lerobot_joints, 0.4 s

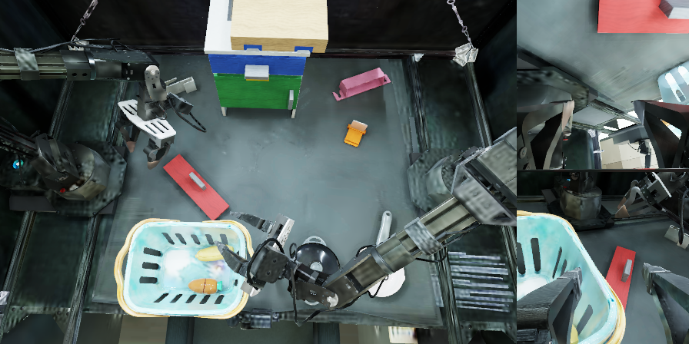R joints 35 25 7 -95 64 109, -149 72 182, 49 86 -18, 87 -44 23, 55. L joints 29 -8 38 -18 87 -15, 23 291 120, -50 25 -83, -62 -77 14, 63. Camera -244 3 777, 34 2 -94, 3 -100 -1
{"right_j1.pos": 35.5, "right_j2.pos": 25.3, "right_j3.pos": 7.4, "right_j4.pos": -94.9, "right_j5.pos": 64.3, "right_j6.pos": 108.8, "right_grip.pos": 87, "left_j1.pos": 29.4, "left_j2.pos": -7.6, "left_j3.pos": 38.3, "left_j4.pos": -18.2, "left_j5.pos": 86.9, "left_j6.pos": -14.7, "left_grip.pos": 99}

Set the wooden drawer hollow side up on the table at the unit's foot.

{"right_j1.pos": 32.4, "right_j2.pos": 16.5, "right_j3.pos": 18.0, "right_j4.pos": -95.7, "right_j5.pos": 64.6, "right_j6.pos": 101.1, "right_grip.pos": 87, "left_j1.pos": 29.4, "left_j2.pos": -7.6, "left_j3.pos": 38.3, "left_j4.pos": -18.2, "left_j5.pos": 86.9, "left_j6.pos": -14.7, "left_grip.pos": 100}
